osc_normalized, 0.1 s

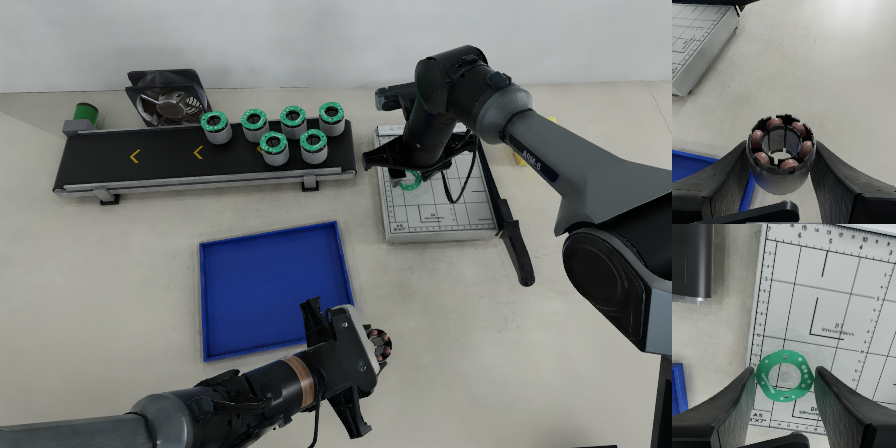R 451 -120 46, 9 3 -100, 17 -99 -1, 43. L 190 -38 31, 37 -66 -66, -92 -34 -17, 43. Camera 89 9 589, 46 -2 -89, -4 -100 0

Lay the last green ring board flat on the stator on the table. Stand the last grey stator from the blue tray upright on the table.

[0.000, 0.000, 0.000, 0.000, 0.000, 0.000, 0.28, -0.031, -0.053, -0.011, -0.074, 0.020, 0.000, 0.27]
